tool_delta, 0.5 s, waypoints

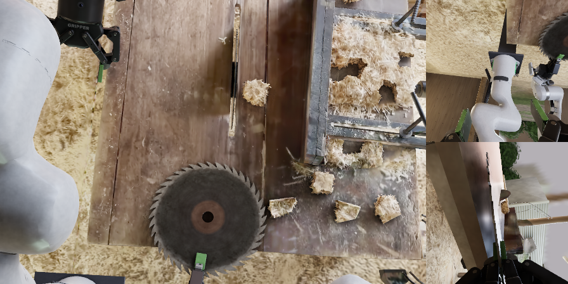R -28 1187 62, 16 13 98, 2 -99 13, 4. L -254 852 368, -23 71 -67, 96 27 -4, 87. Camera 1215, 0 96 28, 100 0 0

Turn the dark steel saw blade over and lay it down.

R499478506484499500496 L500500500500500500501
